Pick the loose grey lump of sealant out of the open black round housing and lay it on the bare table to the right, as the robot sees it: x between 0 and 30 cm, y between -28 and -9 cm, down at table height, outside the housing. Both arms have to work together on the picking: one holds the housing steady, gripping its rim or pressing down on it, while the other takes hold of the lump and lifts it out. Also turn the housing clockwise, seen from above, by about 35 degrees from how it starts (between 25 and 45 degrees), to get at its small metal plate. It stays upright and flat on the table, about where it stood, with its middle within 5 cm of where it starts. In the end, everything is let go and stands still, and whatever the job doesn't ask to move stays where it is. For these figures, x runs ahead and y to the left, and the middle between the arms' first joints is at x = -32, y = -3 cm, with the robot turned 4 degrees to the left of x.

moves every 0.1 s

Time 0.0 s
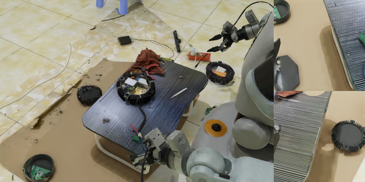C545 R586700527422558524530500596093e699665438 L498700382442558557571502570093e623645302

R487501492499501498460 L497500515499503499460
R473501485499502497460 L493501530499507499460
R453497473499501497460e526485559 L489499548499511499460
R445498467498501495460e546453632 L487502555497513497471e420512477
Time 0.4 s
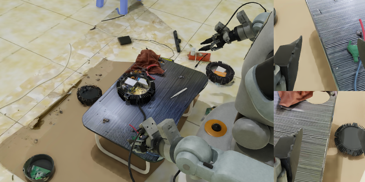C545 R574699524424559528534500594047e700665449 L495700396450561562579502562049e607651298

R442507456497500491468e521454672 L486501560497514498483e407506479
R439514449496501488480e474477681 L487504558497514498491
R436519444495502485493e427497679 L487506558497514498500
R437522444496502482500e390517656 L485505557496513498500e405497511
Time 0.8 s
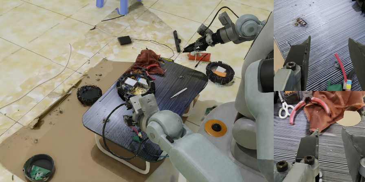C545 R552697512426562525537507593021e697662489 L491701421466565568590501544036e570654297

R439525447499502479500e364530623 L485506557496513498500e403485517
R440526452501502478500e349537586 L484508555496514499500
R436522454502501480500e345538551 L483510554496513499500
R430515455503500483500e352535518 L482510555495513499500e425484543
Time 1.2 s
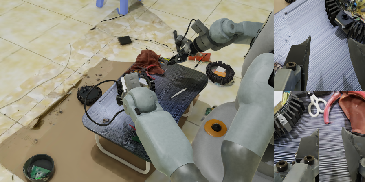C545 R532705496441577525543504590021e656673515 L486703446481569570597500525036e535651309

R428509458502500489500e354477546 L482511555495513499500e433484549
R435507465499501494500 L481512556495513499500
R452511486502502494500e409440532 L483513548496511499500
R457509487502502495500e432466503 L483513539497508500500
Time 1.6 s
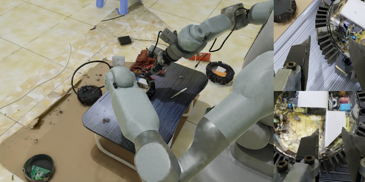C545 R509709482450583524545501590021e611661527 L481707468495573568600500507036e514648329

R469509488500502496500 L487512528497506500500
R477508491500502497500 L491509522498505500500e481489527
R489506497e484492498 L492505510e488488513
R496502500e493491503 L495503501
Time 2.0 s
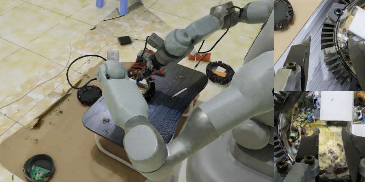C545 R501712478453585524546500589021e599657524 L478710475499574567600500501036e508646339

R499499502 L499502499
hold
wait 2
R498506498500499500500 L501507502500499500500
R495512496 L502513504500498500500
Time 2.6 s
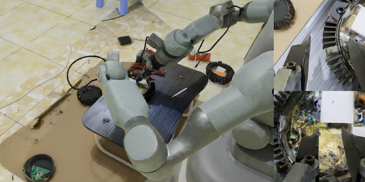C545 R500713478453585524546500589021e598656525 L478712476498574567600501502036e508646339

R494520494500497500500 L505520507500497499500
R494525493500496500500e495494502 L505523509500496499500e497502509
R496525497500497499500e495491503 L504521509500497500500e495498509
R496520502501498500500 L501519506499498501500
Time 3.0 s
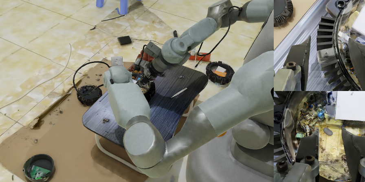C545 R497721476451585522542500591021e597655525 L479720479495574567600500507036e508648342

R497515502 L500513505
R500513500500499499500 L501511504500498499500
R499508499e497495502 L499507503e495493505
R499505499e496492503 L500505502e493489504
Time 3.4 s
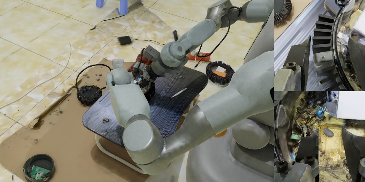C545 R497726476452585522541500591021e597655525 L480724481495574567600499509036e507648345

R499502500 L497501500499500501465
L498501498499500500465
L499500499500500500475
L498500500500500500474
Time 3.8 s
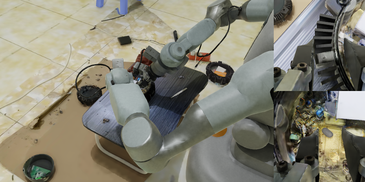C545 R497726476452585522541500591021e596654525 L480724481495575566600500508027e506647345

L498500500500499500474
L499500499
L499500499
hold
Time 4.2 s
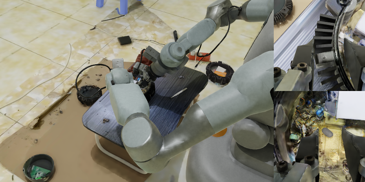C545 R497726476452585522541500591021e596654525 L480724481494575566600500509027e506647345

hold
R499502499
R499504499
R500505499
R501505500
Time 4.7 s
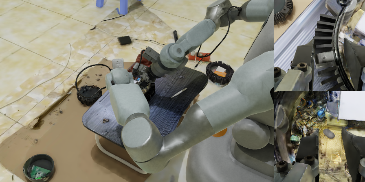C545 R496727476451585522541500591021e596654525 L480724481494575566600500509027e507647345

R501505499e497494503
R501504500e497492503
R500501501
R500501501
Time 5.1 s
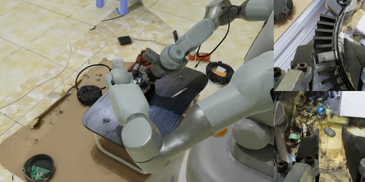C545 R497728476452585522540500591021e595652525 L480724481494575566600500509027e507647345

R500502500
R500503500
R500503500e497493503
R500500500
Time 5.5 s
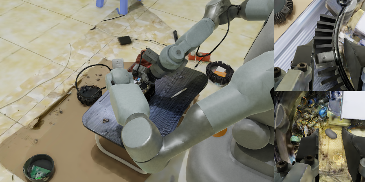C545 R496728475451585521541500591021e594651525 L480724481494575566600500509027e507647345

R500500500
hold
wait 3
R501500500500500501494
R500500500500500501494
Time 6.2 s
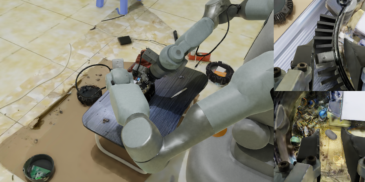C545 R496728476451584522541500591019e593651525 L480724481494575566600500509027e507647345

R501501500500500500489
R501501499500500500490
R500501500500500500492
R500500500500500500494
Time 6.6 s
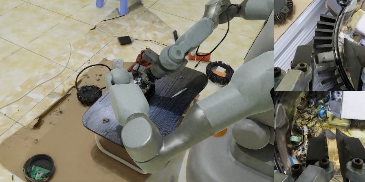C545 R496728476451584522541500591010e594651526 L480724481494575566600500509027e507647345

R500500500500500500495
R500500500500500500495
R501495499500500500504
R502490499
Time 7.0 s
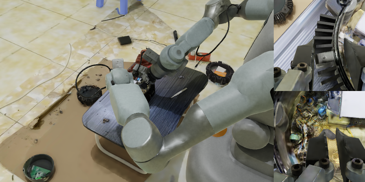C545 R497728475451585522541500591010e593650526 L480724481494575566600500509027e507647345

R502479498
R502469500
R501470499
R500475499e495482507
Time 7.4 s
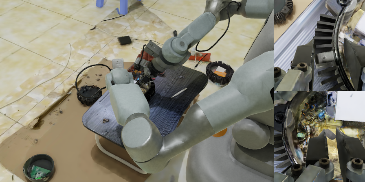C545 R498719475452585521541500591010e593647527 L480724481494575566600500509027e507647345

R500487499e495486505
R498493501
hold
hold
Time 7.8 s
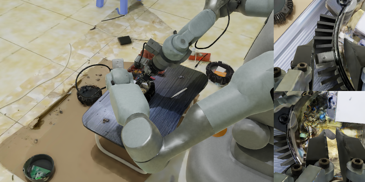C545 R498716474451585522540500591010e593644529 L480724481494575566600500509027e506647345

hold
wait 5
R512498508 L500500503500504500490
R524496514 L500500505500508500490
R538496522 L500500509500511500490
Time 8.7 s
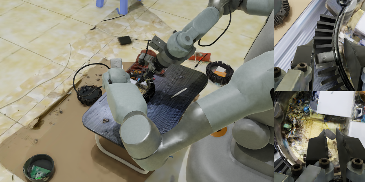C545 R504715479451584522541500591010e599643533 L480724481499575566600500501027e505645347

R546497524 L501500511500513500490
R551502526 L502500511500514500490e488485521
R551505524e554487521 L502500511500514500490e489485523
R549515523 L502500510500514501490
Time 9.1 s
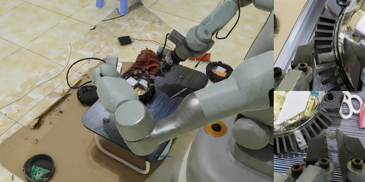C545 R523716490450584522541500591010e619638541 L481724485513575565598500481027e501640355

R547522523 L502501510500514501490
R539532518 L502501510500514500490
R529537513 L502501510500514500490
R518534507 L502501509499513500490
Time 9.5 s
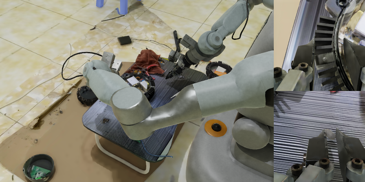C545 R536727497450584521540500592010e634637544 L482724489526574562592500462026e499638365

R511529505e510512496 L502501508499512501490
R504519502e506512496 L502501506500509501490
R502513500 L502501504500507500490
R499505500500500500514 L502501502500504500514
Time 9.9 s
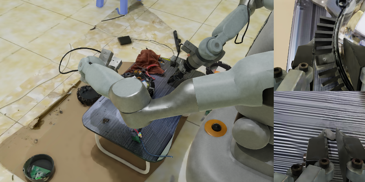C545 R538734498451585522541500591011e636640542 L483724491533574558587500451026e499637372

R499502500500500500512 L501501501499502500511
R499501500500500500509 L501501500500501500509
L503500502
L503500501
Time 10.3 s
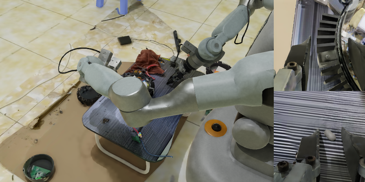C545 R538734498451585522541500591021e636641542 L482724491533575558587500451036e499637373

L504500501
L504500501
L503500501
L502500501
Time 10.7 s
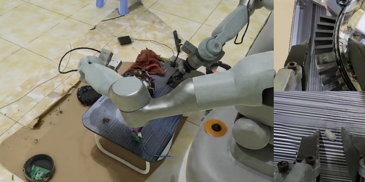C545 R538735498451585522541500591021e636641542 L483724491533574558587500450036e499637373

hold
hold
R502492499 L499492499
R503484499 L499484497
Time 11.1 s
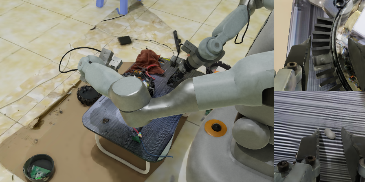C545 R539733498452585522541500591021e636640543 L483723491534575558587500450036e498637373

R503471499 L496471496
R504464498 L495464495
R502467497 L496467497
R502474497 L498475498
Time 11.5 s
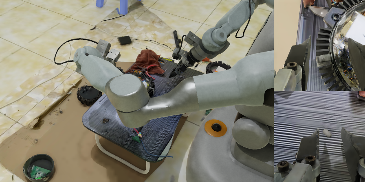C545 R540721497452585522541500591021e638636544 L482711489533575558587500450036e497631368

R501486500e507499500 L500487499
R500495500e505502499 L499494500
hold
hold
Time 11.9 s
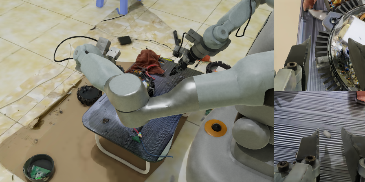C545 R540719497451585522541500591021e640636544 L482709489533574558587500450036e497630368

hold
hold
hold
hold
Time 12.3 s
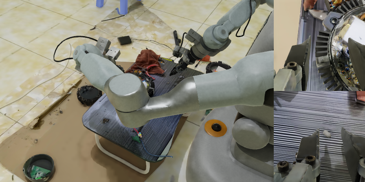C545 R540719497451585522541500591021e640636544 L482709489533574558587500450036e497630368

hold
hold
hold
hold
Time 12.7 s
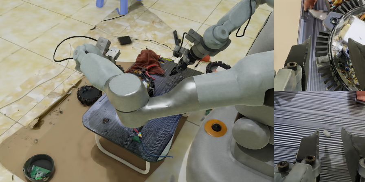C545 R541719497451585522541500591021e640636544 L482709489533574558587500450036e497630368

hold
hold
hold
hold
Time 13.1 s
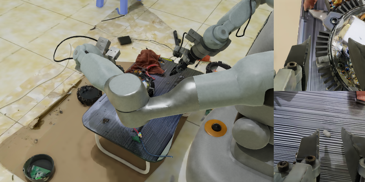C545 R541719497451585522541500591021e640636544 L482709489533574558587500450036e497630368

done
